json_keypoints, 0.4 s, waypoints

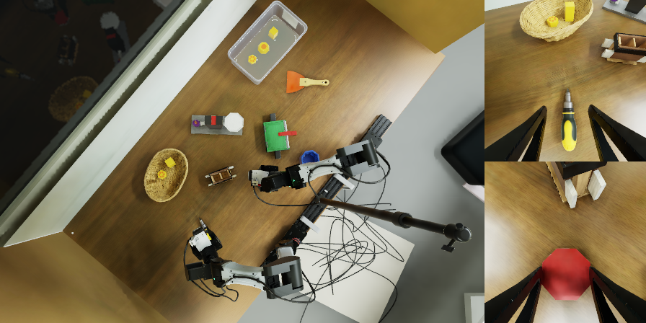R 265 103 24, 43 34 -83, 62 -79 0, 60. L 305 415 104, 65 -24 -72, -35 -94 0, 54. Camera 314 157 1424, 4 -5 -100, -77 -64 0
{"right": {"points": [213.0, 62.1, 123.6, 240.5, 134.6, 23.6, 289.8, 71.7, 23.5]}, "left": {"points": [226.9, 444.2, 191.0, 291.7, 380.4, 104.3, 317.5, 450.3, 104.2]}}

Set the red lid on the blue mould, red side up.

{"right": {"points": [213.3, 61.8, 151.2, 257.0, 124.6, 56.6, 281.5, 93.4, 55.5]}, "left": {"points": [226.9, 444.2, 191.0, 291.8, 380.2, 104.3, 317.7, 450.3, 104.2]}}
